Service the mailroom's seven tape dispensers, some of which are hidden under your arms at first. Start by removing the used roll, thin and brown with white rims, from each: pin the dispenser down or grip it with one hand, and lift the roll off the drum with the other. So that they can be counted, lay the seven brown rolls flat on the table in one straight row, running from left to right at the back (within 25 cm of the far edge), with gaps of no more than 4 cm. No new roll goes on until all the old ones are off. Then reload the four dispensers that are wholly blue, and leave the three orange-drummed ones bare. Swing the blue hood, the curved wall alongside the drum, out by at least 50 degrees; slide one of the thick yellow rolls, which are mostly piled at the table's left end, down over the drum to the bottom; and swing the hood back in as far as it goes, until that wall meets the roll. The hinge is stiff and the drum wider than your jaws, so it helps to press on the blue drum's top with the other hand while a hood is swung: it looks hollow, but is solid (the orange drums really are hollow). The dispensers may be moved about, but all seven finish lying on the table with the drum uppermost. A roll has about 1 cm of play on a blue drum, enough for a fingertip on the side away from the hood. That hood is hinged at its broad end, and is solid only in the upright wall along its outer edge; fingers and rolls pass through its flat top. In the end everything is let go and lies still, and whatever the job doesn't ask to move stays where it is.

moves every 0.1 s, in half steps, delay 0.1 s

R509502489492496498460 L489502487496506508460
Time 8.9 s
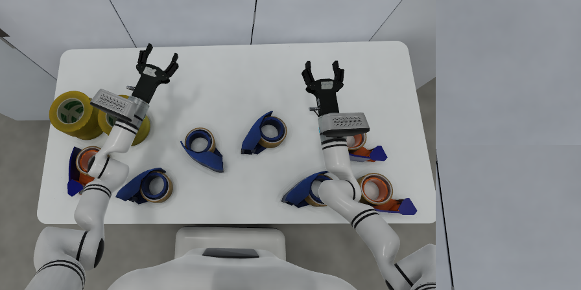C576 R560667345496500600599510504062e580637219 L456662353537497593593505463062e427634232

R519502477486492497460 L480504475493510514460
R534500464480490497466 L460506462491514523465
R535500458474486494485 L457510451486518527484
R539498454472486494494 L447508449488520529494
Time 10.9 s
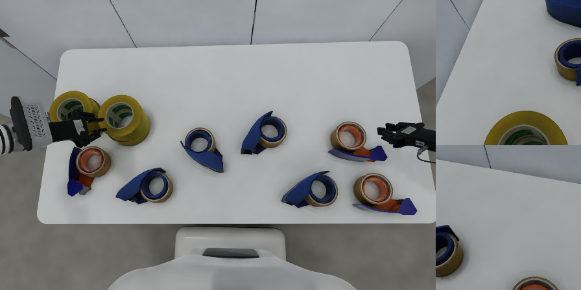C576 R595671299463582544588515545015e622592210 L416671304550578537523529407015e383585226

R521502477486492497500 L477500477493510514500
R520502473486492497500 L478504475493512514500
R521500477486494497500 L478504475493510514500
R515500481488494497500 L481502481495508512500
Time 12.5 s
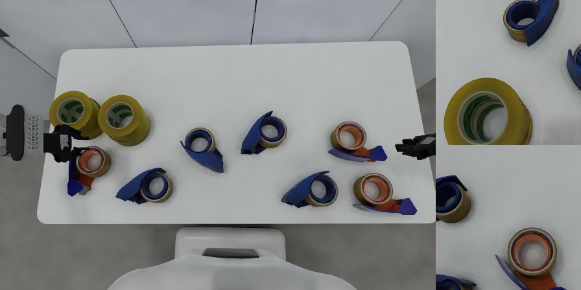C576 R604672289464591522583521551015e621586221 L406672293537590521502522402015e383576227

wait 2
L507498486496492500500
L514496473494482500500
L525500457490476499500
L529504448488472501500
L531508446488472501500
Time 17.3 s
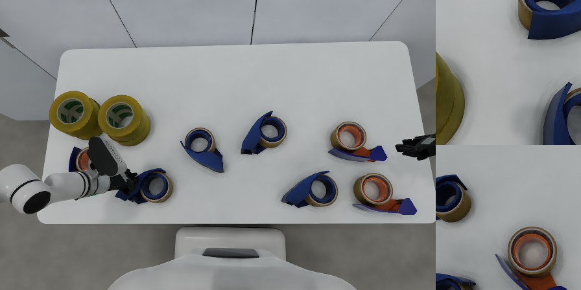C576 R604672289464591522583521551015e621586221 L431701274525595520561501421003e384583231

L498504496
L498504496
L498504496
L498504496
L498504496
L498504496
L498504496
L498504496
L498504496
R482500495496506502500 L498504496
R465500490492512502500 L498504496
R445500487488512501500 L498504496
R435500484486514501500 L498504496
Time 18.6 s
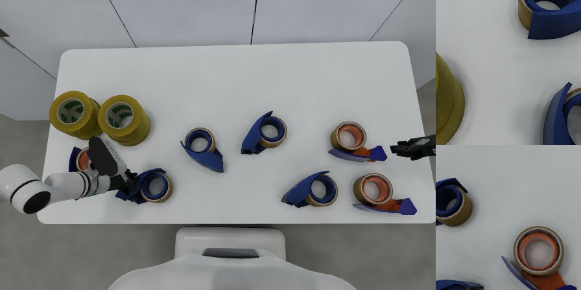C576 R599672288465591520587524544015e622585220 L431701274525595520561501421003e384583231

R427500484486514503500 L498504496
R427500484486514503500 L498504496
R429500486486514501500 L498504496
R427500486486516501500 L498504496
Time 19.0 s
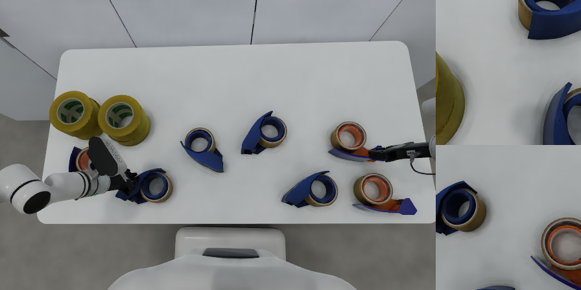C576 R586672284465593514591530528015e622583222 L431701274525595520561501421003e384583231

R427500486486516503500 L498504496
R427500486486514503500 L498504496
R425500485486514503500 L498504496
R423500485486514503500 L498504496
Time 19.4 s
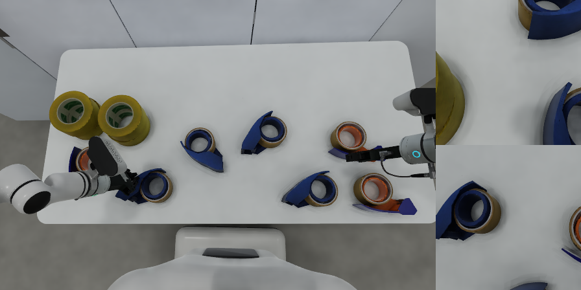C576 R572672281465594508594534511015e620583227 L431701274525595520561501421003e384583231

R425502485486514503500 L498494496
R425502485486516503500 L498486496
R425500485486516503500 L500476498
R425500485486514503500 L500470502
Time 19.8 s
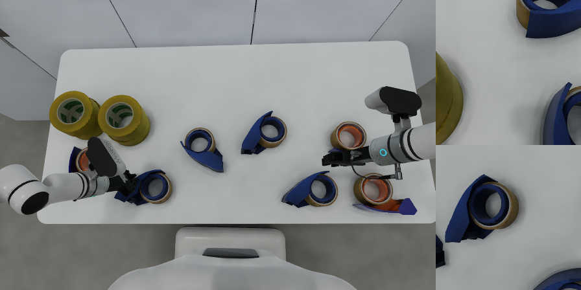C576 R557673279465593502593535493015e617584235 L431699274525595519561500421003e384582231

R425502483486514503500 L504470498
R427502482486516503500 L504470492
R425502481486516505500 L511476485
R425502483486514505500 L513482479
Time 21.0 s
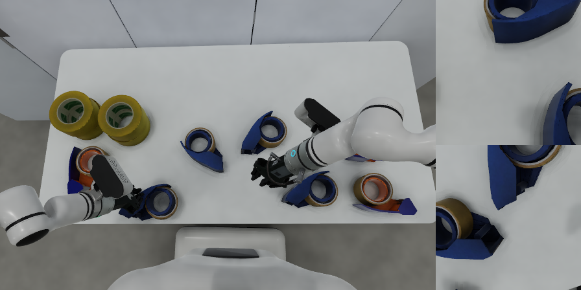C576 R514675268456589486578530445015e598594256 L437694262524595519561501421003e382581224

R429508478486516503500 L504522496
R429510476484516503500 L500520496
R429510474484518505500 L500516498
R431510474486518505500 L500514500
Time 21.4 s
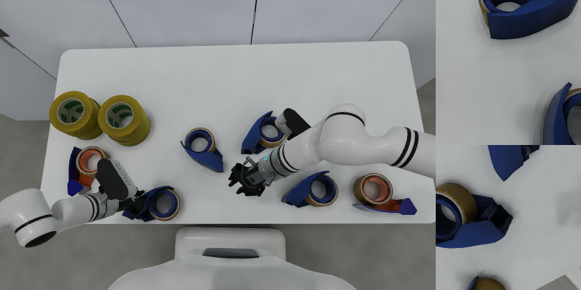C576 R500677264453586482569524432015e589599260 L438698262524595519561500421003e382585223

R432512472484518503500 L502510502
R430512472484518503500 L500508502
R432512472484518503500 L500504506
R431512474484518505500 L498502508
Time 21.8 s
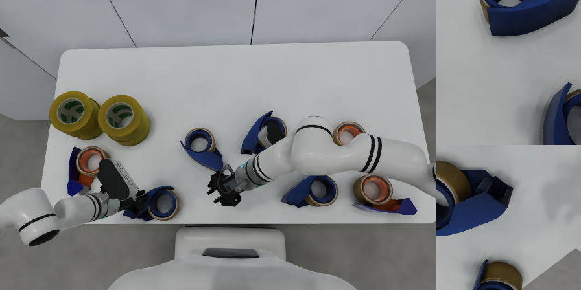C576 R486679259449583480558516420015e581604262 L438700262524595519561500421003e383586224

R431512474486518505500 L497500512
R435512476486516503500e456518501 L497500510
R459506483490508501500e470508504 L496500508e500504498
R467506490492508502500 L498502506e500506496
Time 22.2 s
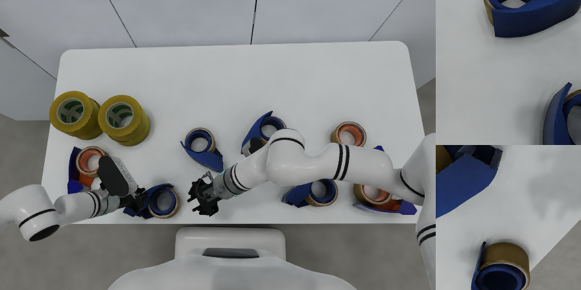C576 R474682254444580478547509412015e572609262 L437700264525595519561500421003e383586225

R465506488492510502500 L498502504
R463506486492510504500 L500502502
R471504490494508502500 L498502502
R482502495 L498502502
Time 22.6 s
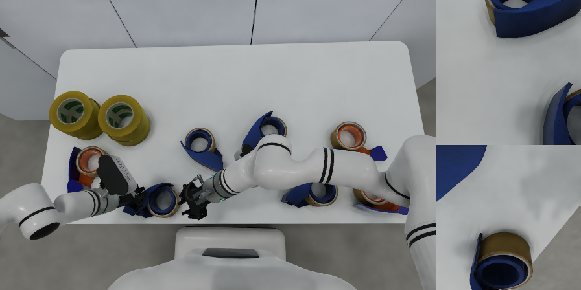C576 R468683252442578477541504409015e568611261 L437701264525595519561500421003e383587224

R484500495498502502500 L498502502500500500515
R484502497496504502500 L498502502500500500515
R482502495496504502500 L498502500500500500511
R482502495496504502500
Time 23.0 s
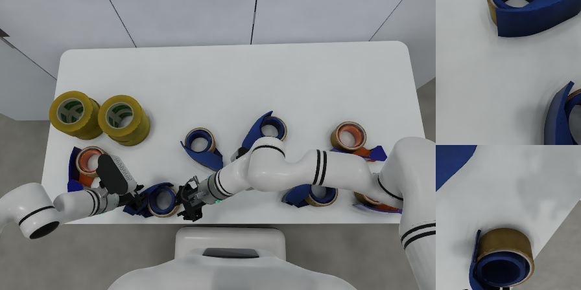C576 R465684251441578477539502408015e566612261 L437701264525595519561500421015e383587224

R482500495496504502500
R484502495496506502500
R488500497
R496500498
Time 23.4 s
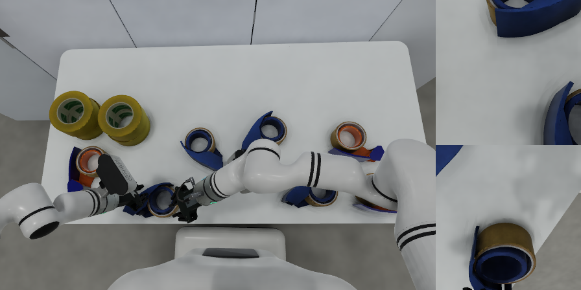C576 R462684251440577477536500407015e564613260 L437701264525595519561500421016e383587224

hold
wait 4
R487502491 L500480500
R475508484 L500458500
R467522478 L492454500493496510500
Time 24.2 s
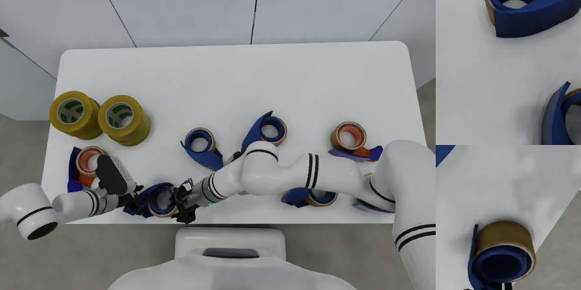C576 R460685250440576477536500407015e563614260 L437699264525595519561500421016e383585225

R467534478 L482462493485492517500
R473546480 L479476485483492521500
R477554489500502498500e469510490 L471488480481490523500
R488556497e474506492 L473500476479488523500
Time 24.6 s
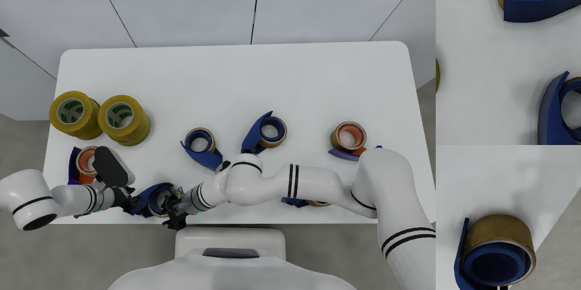C576 R454692246439576477536500407015e556617257 L433693261512599509567499426016e384581231

R494550504 L473506478481488523500
R498538506 L475514480481490523500
R498526506 L481520485481490521500
R498514502 L492514494489494511500
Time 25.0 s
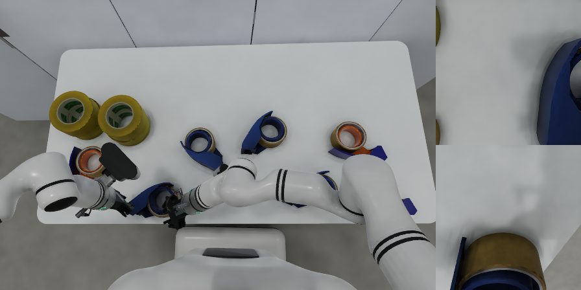C576 R453701246440577477535500406015e552619255 L427695256496600494574499432016e389584240

R498510502e496492506 L498514498496498506500
R498510500e494490508 L496518498496498506500
R502512504 L498520498496498506500
R502508504 L500512500e506520502
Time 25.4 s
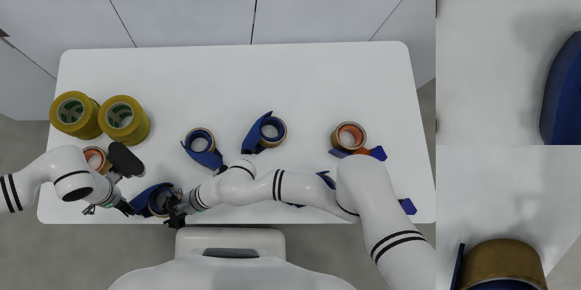C576 R452704246440577477535500406015e551619256 L426699255491599489575500434016e392588244

R498502500500500500485 L500510500
R498500500500500500485 L500512500
R500500500500500500493 L500514500
R500500500500500500493e497486512 L500512500
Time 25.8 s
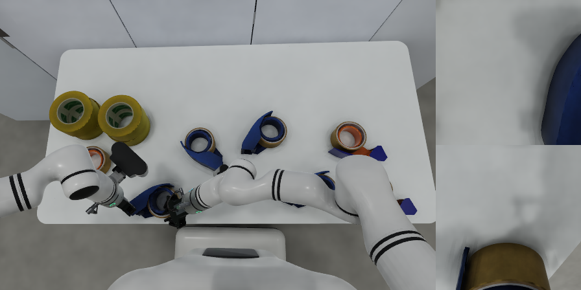C576 R452704247440577477535500406008e551619256 L426701255490599489575500434016e393591244

R500500500500500500493e497484512 L500508500500498500484
L500506500500498500484
L500504500500500500493
hold
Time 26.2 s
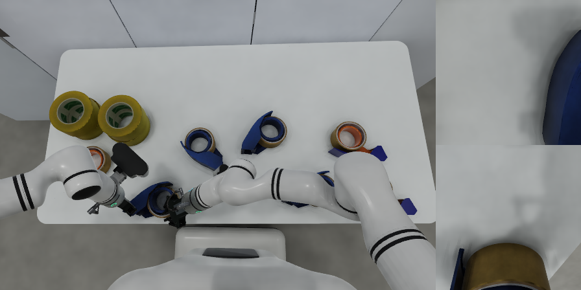C576 R452704247440577478535500406008e550617257 L426702255490599488576500435004e393592244

hold
hold
hold
hold
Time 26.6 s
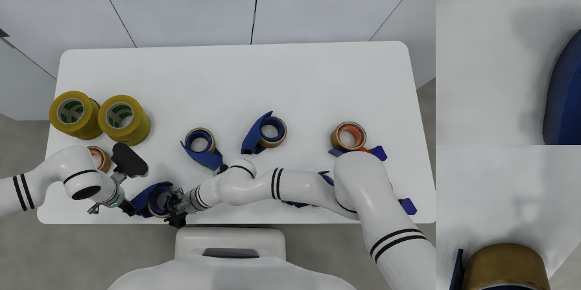C576 R452704247440577477535500406008e550617257 L426702255490599488576500435004e393592244

hold
R498484500
R498468502
R498446504
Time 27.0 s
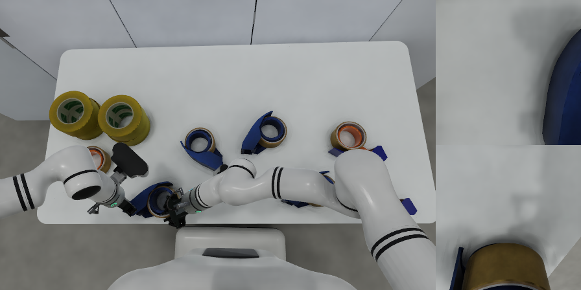C576 R452702247440577478534499406008e550615258 L426702255490599488576500435004e393592244

R498432504
R496448502
R507456518502508502493
R518452537500518502493
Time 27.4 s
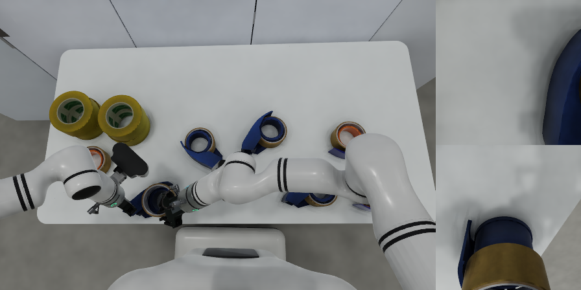C576 R452692248440577478533499406008e553609263 L426702255490599488576500435004e393592244

R512462531502510502493e523462521
R513476545504512502493e521472515 L500502500500500500514
R523484551502520500493 L500502500500500500510
R530490564502522500493 L500500500500500500507
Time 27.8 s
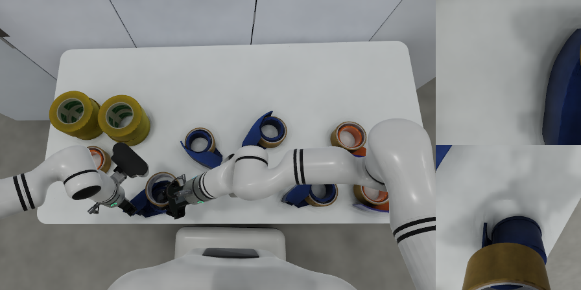C576 R456685256437577486521499402008e558602266 L426703255490599488576500435009e393592244

R528490562500520500493
R528494564500524500493 L502478502
R526494564502522502493e536510494 L502458502
R528496560502520502493e535516490 L513446515506488500500
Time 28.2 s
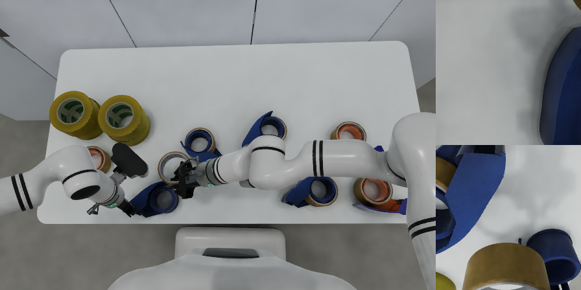C576 R462684269436577497505500400008e565600267 L426700254490599488576500435013e393591245

R530498564500524500493 L523446523510476501500
R528498564500524500493 L538458532510476499500
R528500564500522500493 L544472535512474499500
R530502568500522500493e523530481 L554482535512474499500
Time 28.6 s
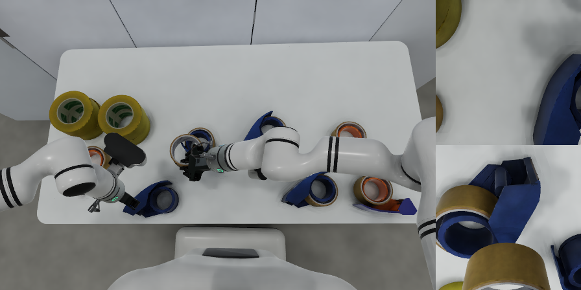C576 R468684282436577507489500401008e570602265 L431691259491599493586504449013e393587247

R530502570500524502493e524540475 L556486533510476499500
R530504566498526502493 L558490538512474499500
R530504564500526500493 L556492539512472501500
R530506566502524500493e505530480 L558494538510474501500
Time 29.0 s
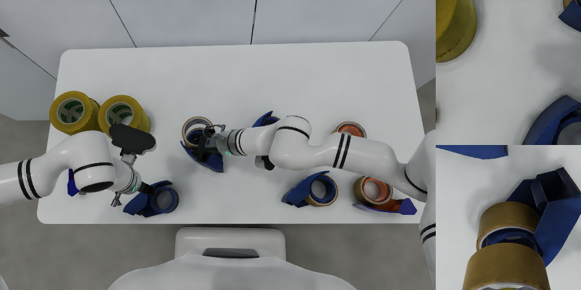C576 R474684295438577517473500404008e574607262 L442689266493600499595507469013e399590252

R532508566500522500493e501538476 L558494538512476499500
R530510562498524502493 L556496537512474499500e544530527
R530510564500524500493 L556496535510474499500
R530512564500524500493 L558496536510474499500
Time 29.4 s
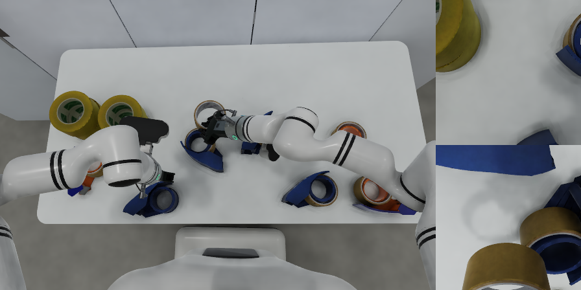C576 R481686309442577527457500410008e574612259 L453688274492600506599508490013e408595258

R528510566500524500493e481532483 L558496538512472501500
R528512564500524500493e475538478 L558498538512472501500
R528518560498526502493 L558498536510474499500
R528522560500524502493 L556498535510474499500
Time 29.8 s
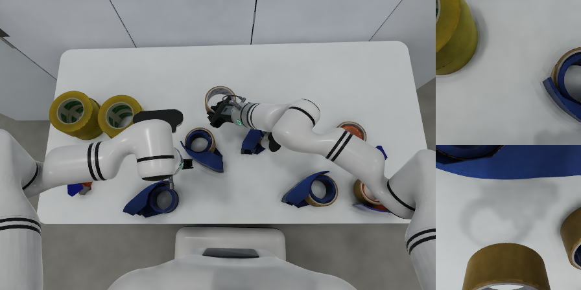C576 R487689322448577537443501418008e570616257 L464688281490599512599508513013e420599264

R528522562500524502493 L556496535512474499500
R523532551500522500493e459520487 L558496534512474501500
R519542543500522500493e451524485 L558496534510472501500
R507548516496514502493 L558496536510472499500
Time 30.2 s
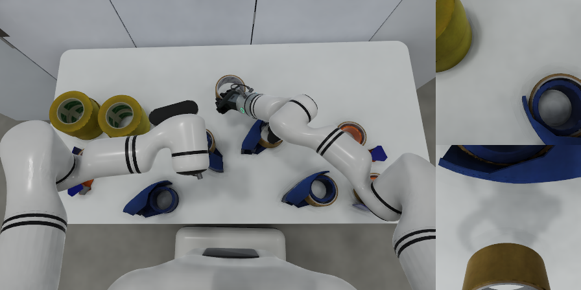C576 R492695333454576545431501428008e564619256 L474688288487598517594506534013e432602267

R504542506 L552496533510474499500
R500524502 L535496518508484500500e546510499
R500516500 L529496514506488500500
R500512500 L527498516504486500500
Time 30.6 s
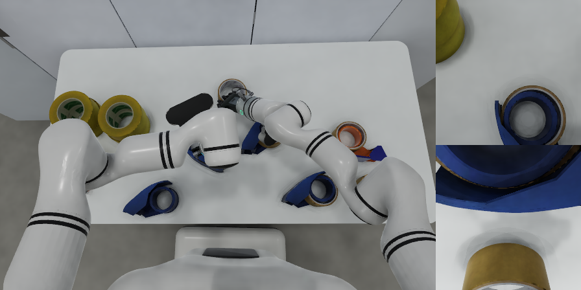C576 R493702335456577546428500431008e559620255 L483687294485596522588503548013e444603268

R500514500 L527496518504486500500
R500512502 L523496513504488500500
R498506500 L516496507504494500500
R498502500500502502514 L514496507504496498500
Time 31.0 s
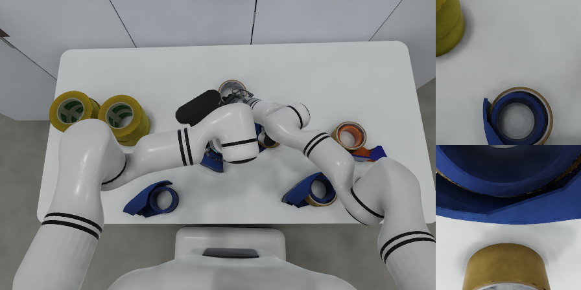C576 R493704335456577546428500431008e557620255 L487687297482596523583502556013e451603267

R500502498500502502508 L513496509502494498500
R500502498500500500505 L515496509502492500500
L516498507502492500500
L516498507504494498500
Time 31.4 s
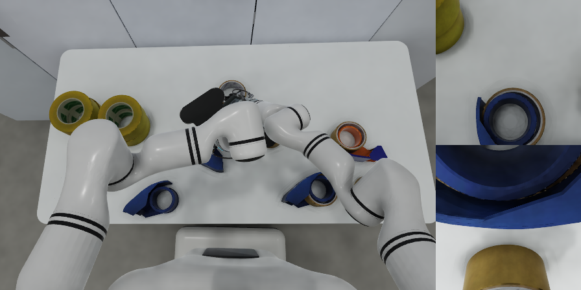C576 R493704335456577547428500431016e558621255 L490687299481595524580501559013e454602267

L510496507
L506498502e506488504
Le506488504
L500496504
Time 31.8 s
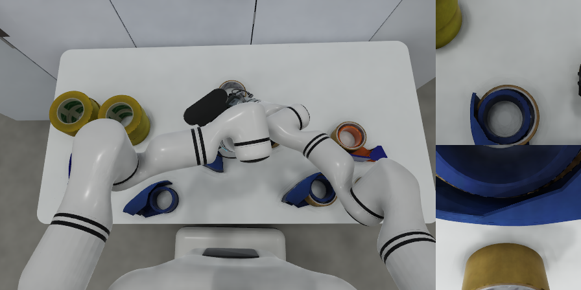C576 R493704335456577547428500431016e558621255 L491687299482595524579500561013e455601267

L500496504
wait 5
R500476500 L488486505
R500452498 L477474511
R495438484504486502500 L459472516
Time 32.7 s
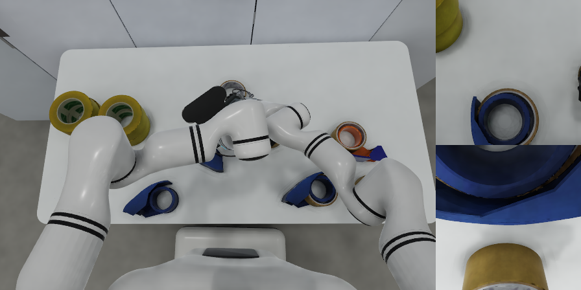C576 R493702334456577546427500432016e560621255 L490685300482595525579499561013e454600268

R492442461504474504500 L447478515
R497458446502474504500 L435486516
R496468440502476504500 L433490514
R494478434502474504500e542516472 L437500520
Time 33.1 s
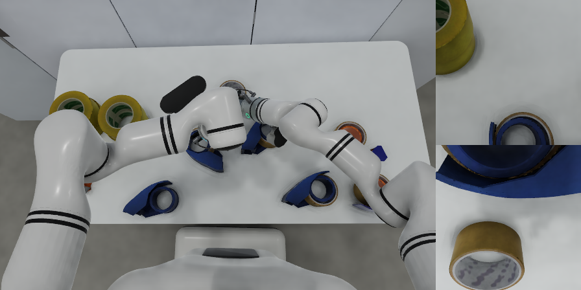C576 R492692326448575540439500421016e570621253 L479680303482595525579499561013e444598270

R494480434502474504500e538514472 L442508527
R496484434500478506500 L488520525
R496486432502476506500 L529530522
R496492430502476504500 L560538510
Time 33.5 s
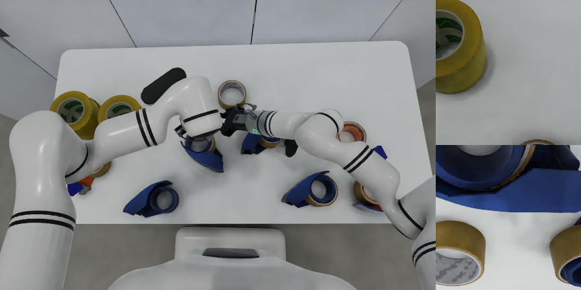C576 R491689312439573530455499411016e578623248 L472682309481595525579499562013e439598269

R496494430502476504500 L560542504
R494498430500476504500 L548550499
R496502430500476504500 L538558496
R496506430502476504500 L522560493
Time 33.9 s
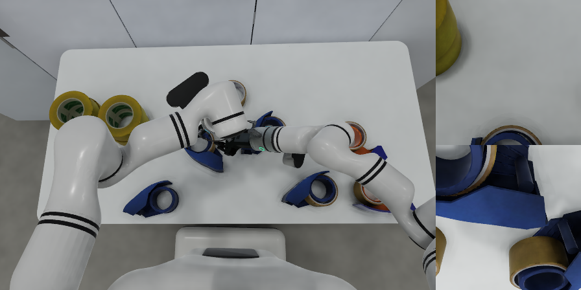C576 R490688298433571520472500404016e584624244 L483691310482595525579499562013e450602268

R498510430500476504500 L513558491
R498518436500476504500 L500544492
R497522450500480504500 L496530492
R500522464498488502500 L496520496
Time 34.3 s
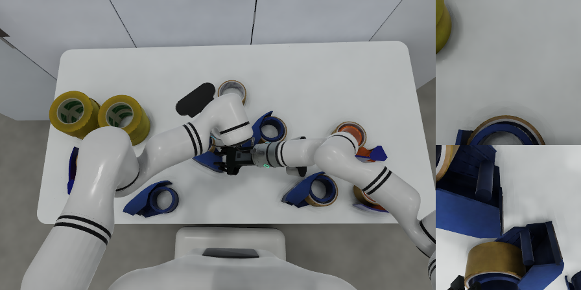C576 R490691284428569508490501401016e586625240 L485701309482595525579499562013e455606265

R499524480498492500500 L498518496
R499526490500494500500 L500516496
R498524492500494502500 L500514496e510496501
R498516496 L500510496e510494503
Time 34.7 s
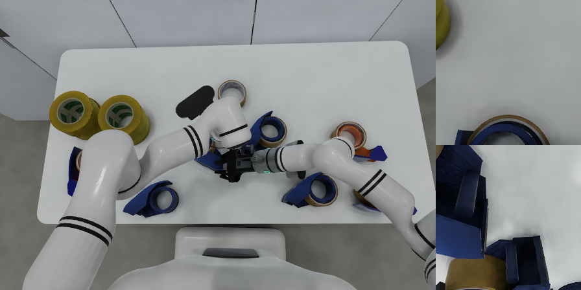C576 R489696280427569503497501400016e585627239 L484704309482595525579499562013e455607264

R500514500 L500502502500500502486
R500512500 L500502502500500502486
R500512502 L504502500500502500495
R500512502 L504502498500502500495
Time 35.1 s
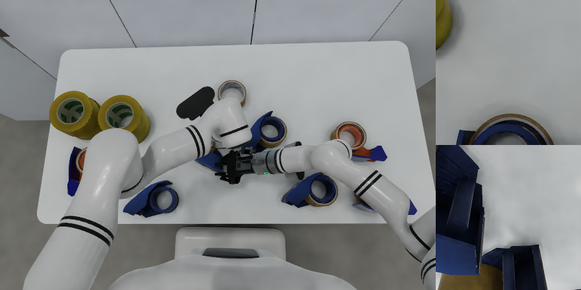C576 R490699279427568502498500400016e584628238 L484705309481595524579500562006e456607265

R498508504 L504502498500502500495
R498504504500502500485 L504502498
R498502504500500500485
R498500502500500500494
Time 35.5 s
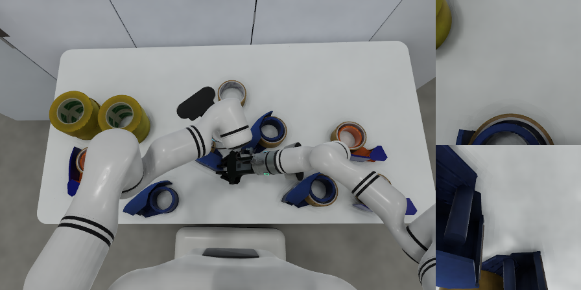C576 R490701280427569502497500400004e583629238 L484705309481595525579500561006e456607265

hold
hold
hold
L500488498
L500476498
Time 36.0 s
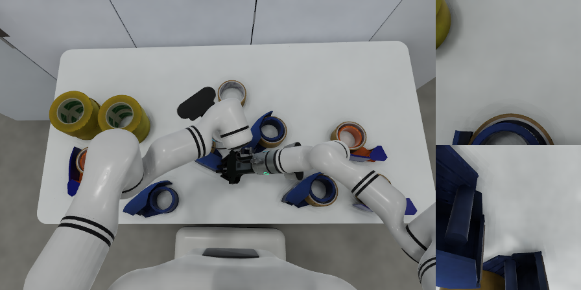C576 R490701280427569502497500400002e582629238 L484704309481595525579500561006e456606265

L496454500
L494440502
L491430509502504498495
L489426515502510500495
